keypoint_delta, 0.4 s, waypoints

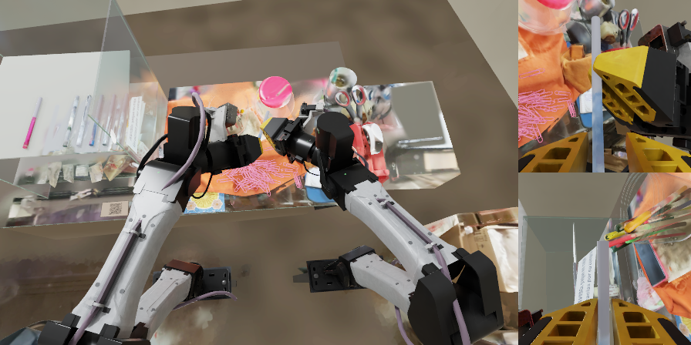R 11 554 341, -77 25 58, 25 96 -9, 8. L -18 542 285, 70 53 47, 67 -71 -21, 25. Camera 798, -1 93 38, 100 1 0

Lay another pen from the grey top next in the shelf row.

R500500500502508499498492501 L506509506500500504492506503
